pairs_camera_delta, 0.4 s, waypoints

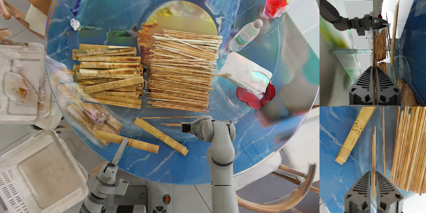R 172 94 954, -1 5 100, 3 -100 5, 17. L -145 148 860, 44 -89 6, -1 6 100, 11. Camera 1007, 1 -6 -100

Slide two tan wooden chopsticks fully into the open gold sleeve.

R: position x=-1 y=-1 z=+9 rotation rx=+0.3 ry=-0.1 rz=+0.0 grip=+2 | L: position x=+0 y=+0 z=+0 grip=-4
